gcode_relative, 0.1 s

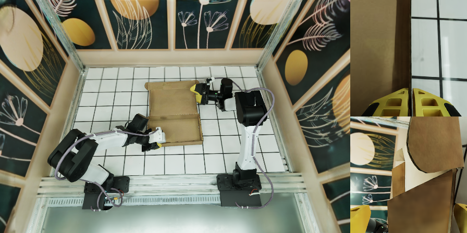R 461 -116 92, 27 95 -13, 14 -17 -98, 88. L 187 67 38, 2 -66 -75, -100 -5 1, 2. Camera -165 5 951, 49 -2 -87, -2 -100 1

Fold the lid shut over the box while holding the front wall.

T1 G91 G1 X0.0 Y0.2 Z-0.7 A-0.1 B0.2 C0.0 S88.2
T2 G91 G1 X0.0 Y0.0 Z0.0 A0.0 B0.0 C0.0 S0.0
